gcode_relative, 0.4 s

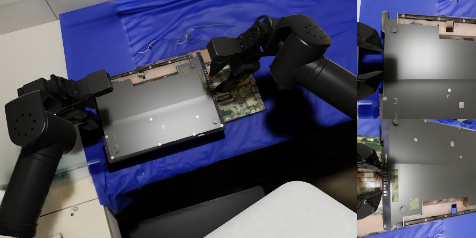R 485 -127 77, 0 43 -90, 100 1 1, 38. L 483 217 81, 1 -24 -97, -100 -2 0, 38. Camera 183 66 1020, 23 -7 -97, -28 -96 0

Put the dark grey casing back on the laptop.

T1 G91 G1 X22.6 Y-79.7 Z-0.7 A-1.2 B-0.1 C0.1 S37.0
T2 G91 G1 X18.8 Y-80.8 Z0.4 A-0.8 B0.1 C0.5 S37.1
